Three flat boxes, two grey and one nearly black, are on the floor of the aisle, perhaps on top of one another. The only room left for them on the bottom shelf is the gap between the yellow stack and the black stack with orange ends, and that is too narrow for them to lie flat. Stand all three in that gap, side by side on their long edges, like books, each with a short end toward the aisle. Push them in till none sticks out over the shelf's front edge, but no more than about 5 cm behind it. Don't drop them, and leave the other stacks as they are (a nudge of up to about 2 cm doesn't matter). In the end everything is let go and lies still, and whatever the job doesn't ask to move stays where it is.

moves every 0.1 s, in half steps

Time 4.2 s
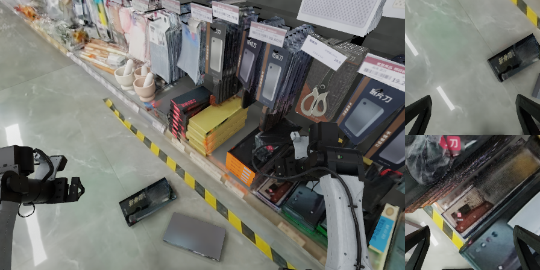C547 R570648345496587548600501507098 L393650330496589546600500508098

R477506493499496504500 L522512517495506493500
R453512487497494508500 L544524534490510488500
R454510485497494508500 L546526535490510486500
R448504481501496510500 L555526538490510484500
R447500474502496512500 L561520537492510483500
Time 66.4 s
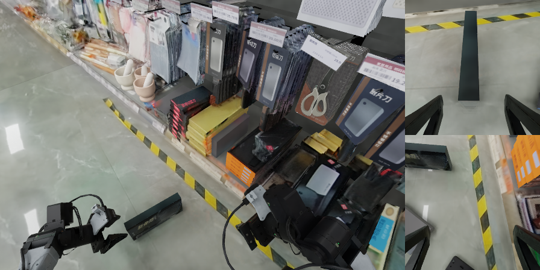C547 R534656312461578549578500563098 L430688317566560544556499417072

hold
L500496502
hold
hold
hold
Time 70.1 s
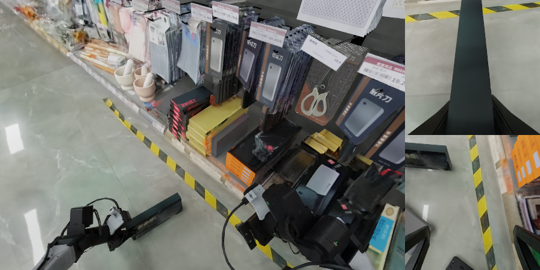C547 R533657312461578549578500563098 L436703322567560544556498417037

L500494502502500500464
L500496502502502498473
L500496500502502498473
L500496500502502500473
L502496500
L502496500
L500496500
L500496500
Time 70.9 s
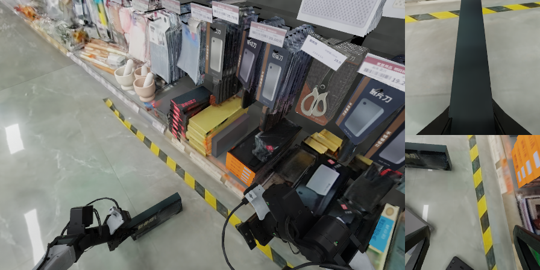C547 R533657312461578549578500563098 L436703322567560544556499417028

L502496500
L502496500
hold
hold
hold
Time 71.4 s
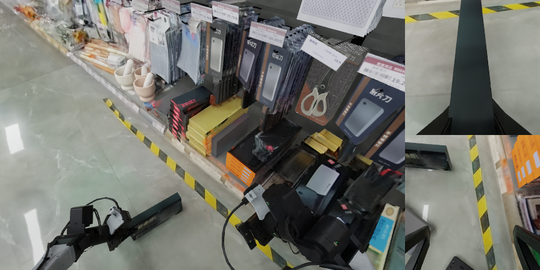C547 R533657312461578549578500563098 L436703322567561544555499417028

L502474500
L502448500
L503414505
L509386509
L525380524506498499490
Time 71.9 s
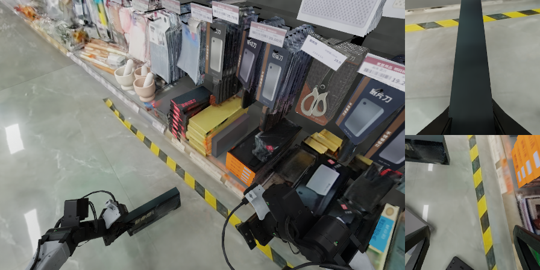C547 R533657312461578549578500563098 L435691324565562544556501417028

L540388530502496500490
L556416536498490502490
L558438545496484499490
L553456554496480499490
L556462562500476498490
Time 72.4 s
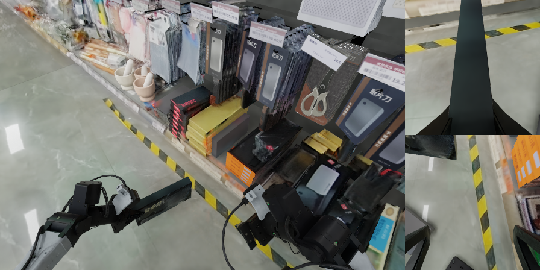C547 R533657312461578549578500563098 L447678328563566541554500416028

L558452573509472495490
L568440578518472490490
L572432579522472485490
L570432579527472482490
L564432574527472480490
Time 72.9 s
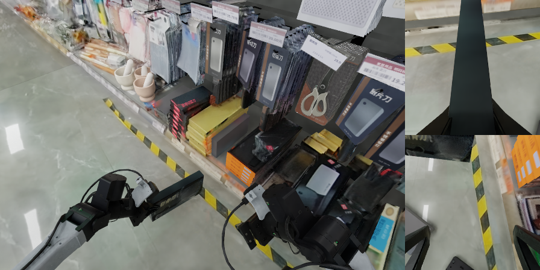C547 R533657312461578549578500563098 L460677332559568543560498420028

L555432568527474478490
L539434564527478480490
L536432562529480480490
L536432560529482480490
L541434556529484478490
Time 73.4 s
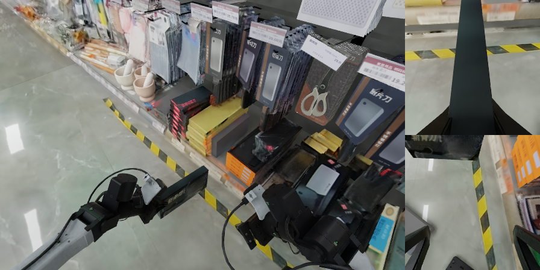C547 R533657312461578549578500563098 L465677334557567547565498424028

L539434554529484478490
L535434553529484478490
L533434553529484480490
L533436553529486480490
L531436553529486480490
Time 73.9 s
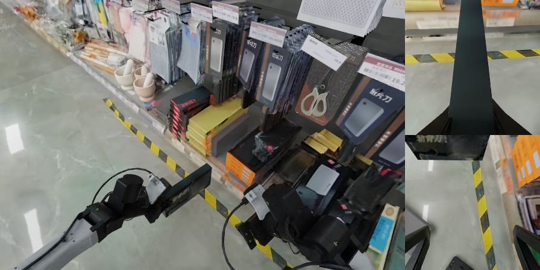C547 R533657312461578549578500563098 L470677336558565549567497425028

L527434550529486480490
L523432550529488480490
L519434549527488480490
L518434547527488482490
L518436547527488482490
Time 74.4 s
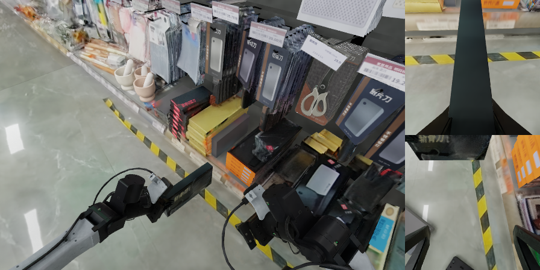C547 R533657312461578549578500563098 L470676336557565550568497426028

L518436547527490482490
L518436543527492482490
L519440537525494483490
L516448531522496485490
L513460524518498488490
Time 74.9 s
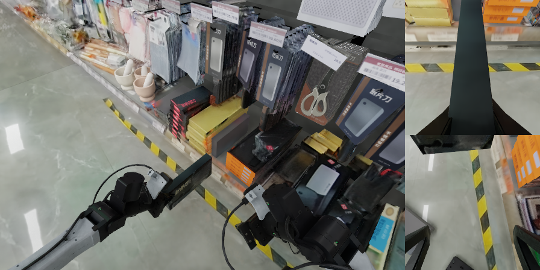C547 R533657312461578549578500563098 L472671340558558557571499429028

L510470516513500492490
L507480511511500493490
L505486507506500497490
L504492503
hold
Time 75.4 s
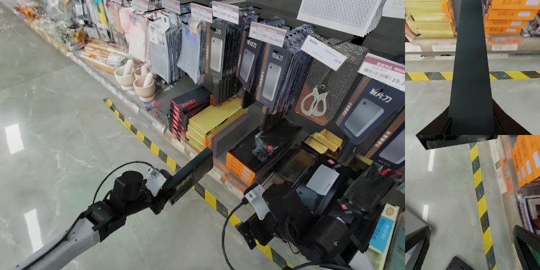C547 R533657312461578549578500563098 L473668342559553560571500429028

hold
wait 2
L518502519
L535504537
L553504554
L560506561498500502490
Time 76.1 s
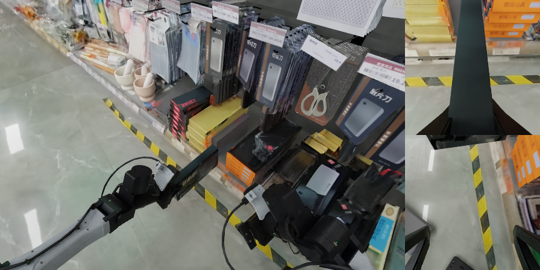C547 R533657312461578549578500563098 L479669348559555559570501429028

L541502542
L540498544
L542500546
L545504551
L551512554497500504490
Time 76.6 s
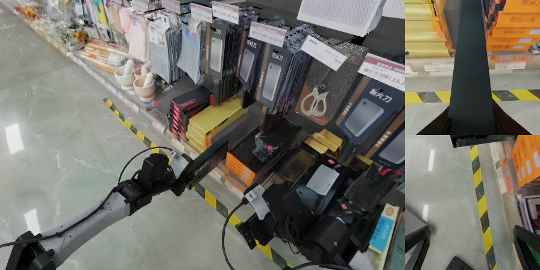C547 R533657312461578549578500563098 L489669358560554559570501429028

L553514554
L548512549
L542516548493498505490
L535524549491496507490
L525526554489494509490
